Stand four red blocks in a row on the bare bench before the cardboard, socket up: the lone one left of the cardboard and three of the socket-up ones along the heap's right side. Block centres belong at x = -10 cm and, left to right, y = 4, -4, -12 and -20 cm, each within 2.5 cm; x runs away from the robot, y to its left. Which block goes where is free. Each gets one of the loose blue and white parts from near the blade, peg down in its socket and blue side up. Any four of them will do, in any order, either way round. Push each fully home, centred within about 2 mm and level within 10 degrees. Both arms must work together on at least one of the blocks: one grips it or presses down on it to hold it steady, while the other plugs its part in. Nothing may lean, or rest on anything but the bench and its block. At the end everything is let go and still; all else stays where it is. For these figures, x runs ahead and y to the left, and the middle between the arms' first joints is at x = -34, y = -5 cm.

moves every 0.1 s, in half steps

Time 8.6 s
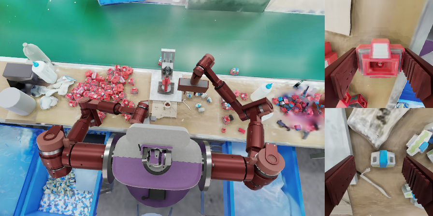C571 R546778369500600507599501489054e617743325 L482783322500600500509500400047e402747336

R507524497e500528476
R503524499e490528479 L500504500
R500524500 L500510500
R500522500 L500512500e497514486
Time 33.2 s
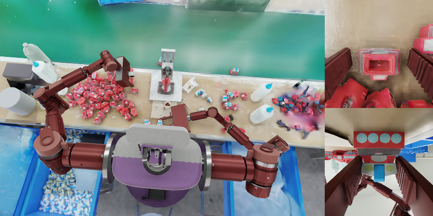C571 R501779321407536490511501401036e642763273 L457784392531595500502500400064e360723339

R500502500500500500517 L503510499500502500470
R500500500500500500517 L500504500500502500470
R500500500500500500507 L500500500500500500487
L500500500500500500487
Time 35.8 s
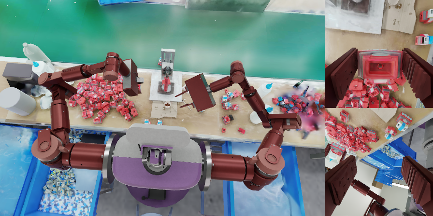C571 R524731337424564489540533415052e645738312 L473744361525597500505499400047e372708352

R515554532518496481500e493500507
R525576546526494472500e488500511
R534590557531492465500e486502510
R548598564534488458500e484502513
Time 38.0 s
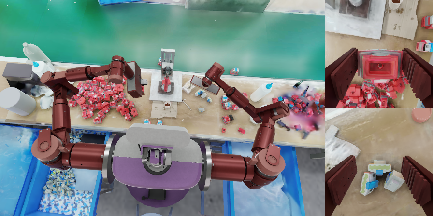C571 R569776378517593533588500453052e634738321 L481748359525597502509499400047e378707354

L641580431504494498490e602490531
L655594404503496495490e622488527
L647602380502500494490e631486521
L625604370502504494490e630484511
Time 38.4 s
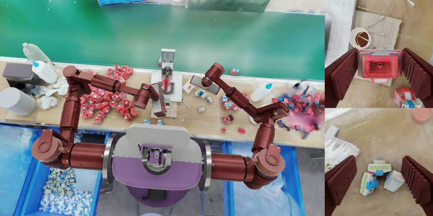C571 R569776378517593533588500453052e634738321 L508766342528596504513500401047e399705359

L597594372501506496490e617486502
L564574391499506497490e594490496
L535546432e557494495
L514518473e521496497
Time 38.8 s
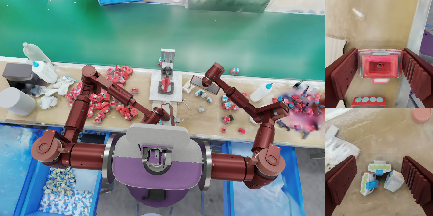C571 R569776378517593533588500453052e634738321 L522782319530595503509500400047e419703359

L503502495
hold
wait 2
R504510501500502500505 L500506500
R509520504503502499505 L500512500
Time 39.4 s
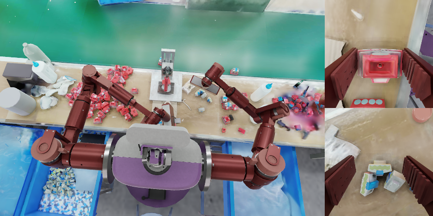C571 R569777378517593533588501453056e634739320 L523782319530595503509500400047e419703359

R507524505e489536473 L500510500
R507524505e483544472
R502526501 Le495518497
R502526501 Le495520497
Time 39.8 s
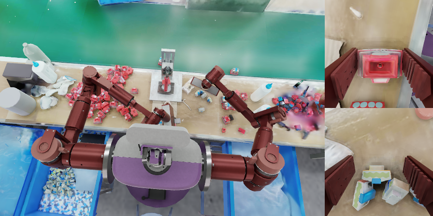C571 R570781379518593534588501453057e633744316 L523783319530595503509500400047e419705358

R501522503
R502520501e485528480
R496512492e480532479
R490506483
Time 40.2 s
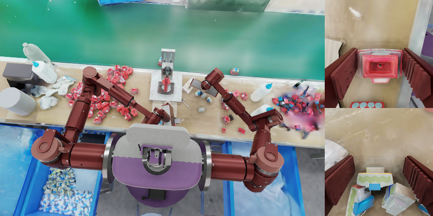C571 R570785378518593534588500453057e631749312 L523784319530595503509500400047e419706358

R491500482 L500506500e495524494
R491500482 L500512500e493528493
R493500488500500500466 L498510499498500499516
R497500498500500500466e492510494 L500502500498500499516
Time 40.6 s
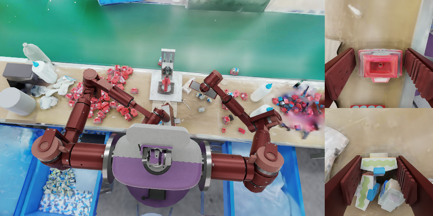C571 R569785375518593534588500453037e630750312 L523785319530595503509500400059e418709357

R500500500500500500486e492508494 L500500500500500500508
R500500500500500500487
R500500500500500500487
R500500500500500500487
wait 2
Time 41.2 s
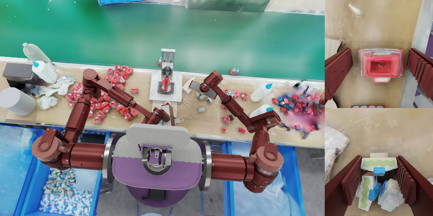C571 R568785375518593534588500453036e629750312 L523785319530595503509500400062e418709357

R500454500 L496474499
R500406500 L493446500
R476398481497506515490 L491434506501496498500
R456410458493512529490 L489434512501492498500
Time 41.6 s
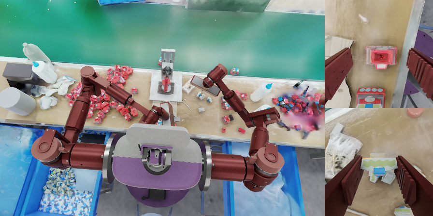C571 R567770374515593532587504451036e626747317 L522776320531595503510500401062e417705359

R443424445490514532490 L486434531501484496500
R440432439487516533490 L482434548502474494500e465494505
R463462462492508519490 L487462533501484496500e477506501
R490490490 L497492508
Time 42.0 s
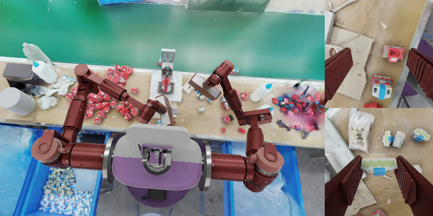C571 R556757363497597525580517442036e617748319 L519764327533594508523500403063e412702360

hold
hold
hold
L498498511501492498500e494512498
L487494544502474494500e475544490
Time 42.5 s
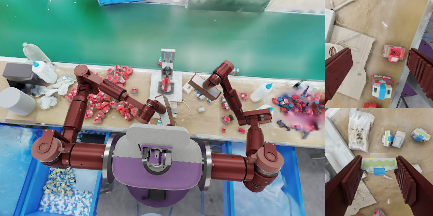C571 R556757363497597525580517442036e617748319 L518764329534594510528500404063e410706358

L464494589501450491500e448582477
L428504623501426488500e424612458
L386520643502408489500e411628439
L341536641502398494500e406628421
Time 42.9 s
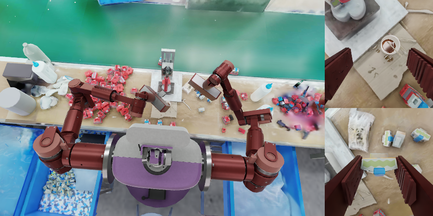C571 R556757363497597525580517442036e617748319 L500765356529591531576498435063e395727349

L309546621501396498500e408616408
L299552588501404503500e416596407
L326546553499424504500e433568421
L388530523501454503500e457538449
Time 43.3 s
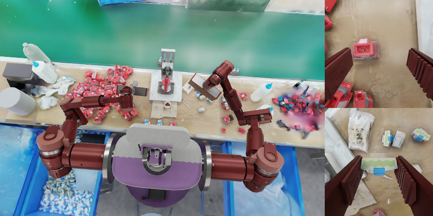C571 R557757363497597525580517442036e617748319 L463774373504590543600500491063e380745334

L455512506501482503500e483514479
L490504500
hold
hold
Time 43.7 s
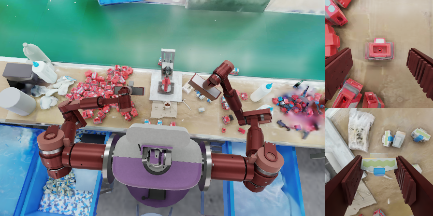C571 R557757363497597525580517442036e617748319 L460775373501590543600501496063e378746331

hold
R496502499e503500499
R488510497499502504490e509500497
R478520493499506512490e521502490
R467528487498508518490e533502484
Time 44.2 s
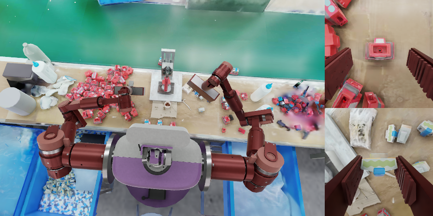C571 R553760362493597525577521440036e620748318 L460775373501590543600501496063e378746331

R458536476493508522490e540502481
R452544465486512527490e547502477
R446546451481516531490e554500471
R445546436475520534490e557498469
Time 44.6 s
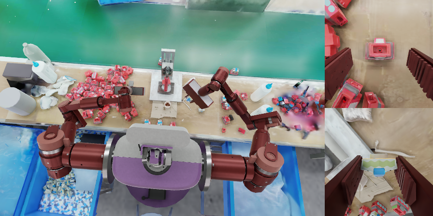C571 R542769354474595516564529429036e630748313 L460775373501590543600501496063e378746331

R444542423469524535490e558498465
R446534415462528535490e556496463
R449526412456530533490e556492463
R453516412453532531490e554492464
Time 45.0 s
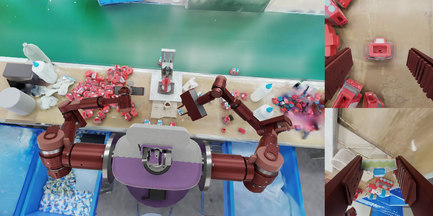C571 R530775336452587497540519410036e641747305 L460775373501590543600501496063e378746331

R461506418449534528490e550492462
R469498428450534524490e545490463
R475492442456530518490e539490468
R480490455463526516490e530492474
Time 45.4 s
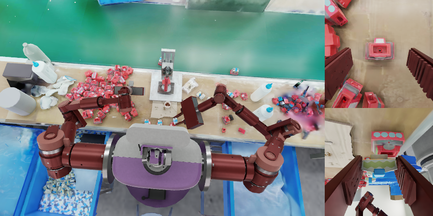C571 R523775322435574482517491402036e650746299 L460775373501590543600501496063e378746331

R487492469470520511490e523494480
R494496484482512505490e512496489
R497498493494504501490e504498498
hold
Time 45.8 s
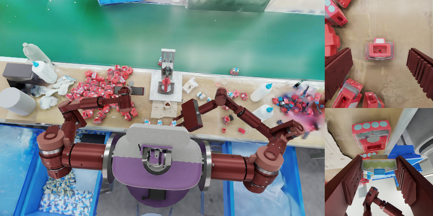C571 R522774319431570480510481402036e653745296 L460775373501590543600501496063e378746331

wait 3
R500504500e499502497
R499514502496500502490e500506493
R499518502e498506492
R500510500e499504494
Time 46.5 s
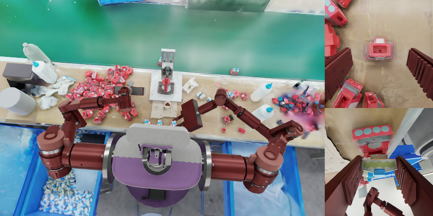C571 R522776319431569478510480403036e653746295 L460775373501590543600501496063e378746331

hold
hold
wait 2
R493504503e496502502
R486510507499500504490e492506504
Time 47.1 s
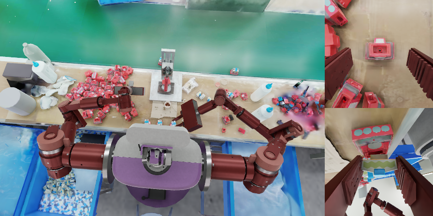C571 R521777319430568478510480403036e652746295 L460775373501590543600501496063e378746331

R484512506e492506502
R492508502e494504501
hold
hold
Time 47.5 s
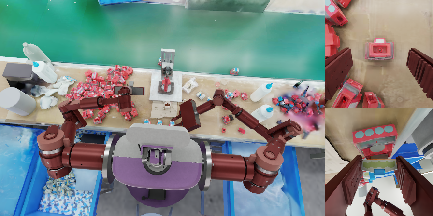C571 R519778320429567478511479403036e651747295 L460775373501590543600501496063e378746331

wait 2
R503500502505500511490 L501506496507500500500
R503502502511498520490 L500514490513500499500
R506504499507500512490e499526451 L500520490510500500500
Re486526471 L498522496506500499500e496524471
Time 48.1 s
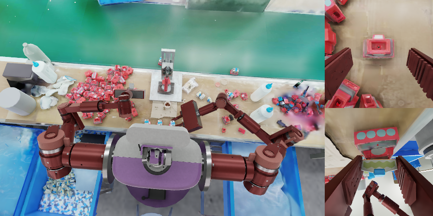C571 R520778320424562481513485402036e653750288 L460777372502587548600500496063e376748329

R501504498503500509490 L499522502e500526471
R501506498509498518490 L501524503
R505510496511498522490 L499524504
R508510496511500522490 L499522504
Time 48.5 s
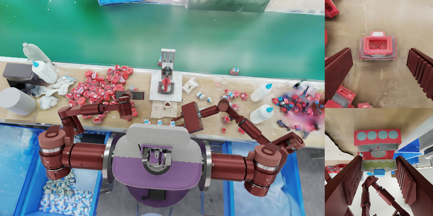C571 R520779320416552484516495401036e654753278 L460782373503587549600499496063e376752324

R505508496505500511490e500512457 L499520504e505516482
R501504498e492510483 L499516504e506520480
R500502500500500500517 L502510501500500500471
R500502500500500500517 L500502500500500500471
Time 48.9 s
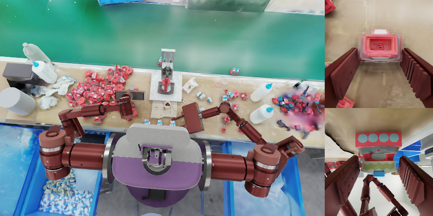C571 R520779320415550485516497401048e654754274 L460785373502587550600500496047e376754322

R500502500500500500507 L500500500500500500487
L500500500500500500487
L500500500500500500487
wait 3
R528462505 L500474500496500502490
R556424509 L501446498492500504490
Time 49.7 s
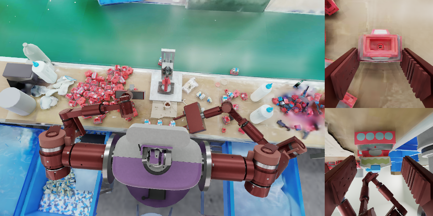C571 R524775320415550484516496401052e656752274 L459782373501588548600501497047e378753323

R551406528516494498500 L508432498492504504490
R536406539529486496500 L515432496493508503490
R530404545534484496500 L533432491496518499490e549492528
R530404545534484496500 L549434485498526499490e550492527
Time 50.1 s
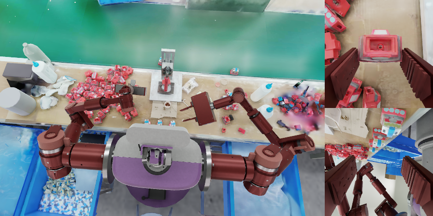C571 R532755327418555486526515404052e660745282 L464768372503590544599503487047e386750330

R518442527558464503500 L532462488499516497490
R504484508581444512500 L509486497
R501502498585440514500e488514497
R500500500585442514500e489514495
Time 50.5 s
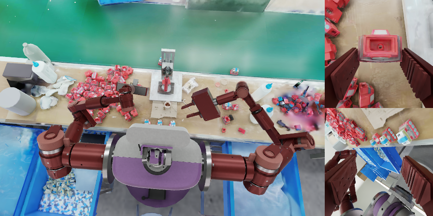C571 R534750329418556487551560438052e659744286 L467764371507590544598501482047e389749332

R500500500548468508500
R500500500509494501500
hold
hold
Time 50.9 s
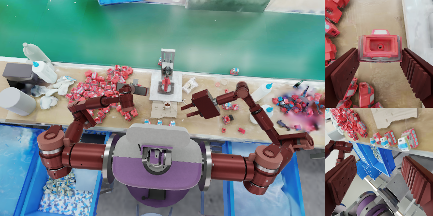C571 R534750329418556487556572459052e659745285 L467764371507590544598501482047e389749332

hold
R500502500503498499500e500500500
R503508507509496497500e499500502
R507516514518494495500e498502503
R511524522526490494500e496502502
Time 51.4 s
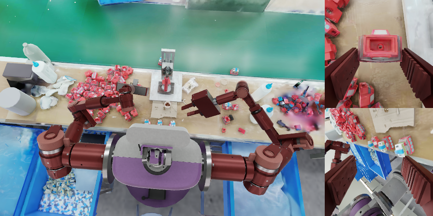C571 R535753331420559490559574468052e658745286 L467764371507590544598501482047e389749332

R516530530533486491500e495502504
R520534538540482488500e494502505
R524536543545480484500e493504507
R529538546546478483500e493504507
